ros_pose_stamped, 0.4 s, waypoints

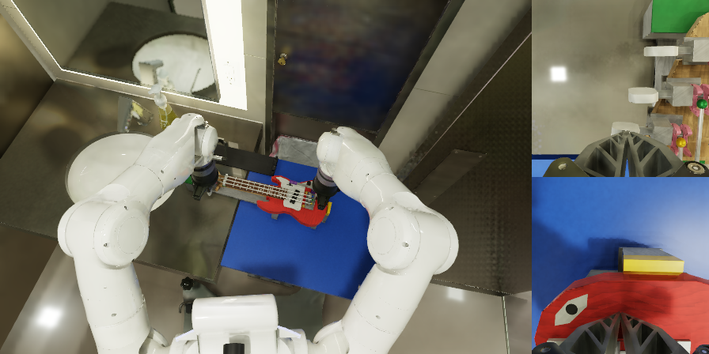R 454 -239 102, 0 0 -100, -96 27 0, 0. L 483 112 112, 0 0 -100, 96 -27 0, 0. Camera 40 -39 1083, 44 -2 -90, -2 -100 1
right_pose: {position: {x: 0.4542, y: -0.2390, z: 0.1019}, orientation: {x: -0.605, y: 0.796, z: 0.000, w: 0.001}}
right_gripper: {position: 0.0000}
left_pose: {position: {x: 0.4826, y: 0.1121, z: 0.1116}, orientation: {x: -0.796, y: -0.605, z: -0.002, w: 0.000}}
left_gripper: {position: 0.0000}

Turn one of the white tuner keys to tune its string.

right_pose: {position: {x: 0.4532, y: -0.2388, z: 0.0989}, orientation: {x: -0.605, y: 0.796, z: 0.001, w: 0.000}}
right_gripper: {position: 0.0004}
left_pose: {position: {x: 0.4833, y: 0.1196, z: 0.1106}, orientation: {x: -0.795, y: -0.607, z: -0.003, w: 0.003}}
left_gripper: {position: 0.0002}
